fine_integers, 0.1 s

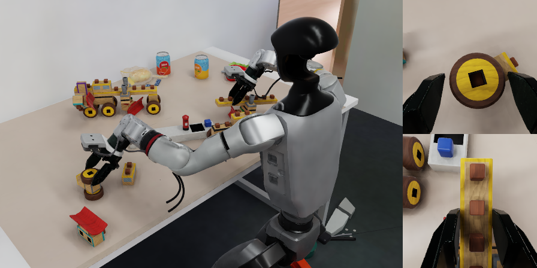R 376 -141 86, 23 54 -81, 93 -36 2, 31. L 334 412 70, 19 68 -71, 97 -25 1, 66. Camera -525 738 754, 65 -54 -54, -64 -77 -1
37636,-14132,8572,-22328,-15360,-7460,3121,33415,41195,6977,-20060,-15572,-8439,6595

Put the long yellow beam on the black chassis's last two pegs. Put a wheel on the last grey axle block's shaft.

37662,-14142,8544,-22354,-15336,-7464,1708,33389,41183,8771,-20087,-15502,-8493,6624
